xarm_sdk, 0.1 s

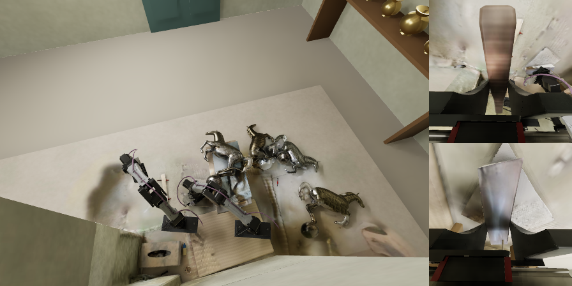R 237 134 57, -7 0 -100, 73 68 -5, 53. L 241 503 339, 13 8 -99, 51 -86 0, 42. Camera -163 3 1672, 47 3 -88, 7 -100 0
right.set_servo_cartesian([237.0, 133.9, 56.6, -177.1, -2.7, 132.8])
right.set_gripper_position(516)
left.set_servo_cartesian([240.6, 502.9, 338.7, 179.9, -8.8, 30.7])
left.set_gripper_position(411)

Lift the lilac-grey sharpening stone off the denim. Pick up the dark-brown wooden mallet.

right.set_servo_cartesian([254.0, 129.6, 52.6, -178.4, -0.8, 131.8])
right.set_gripper_position(138)
left.set_servo_cartesian([242.2, 503.5, 351.6, 179.7, -10.9, 30.2])
left.set_gripper_position(0)
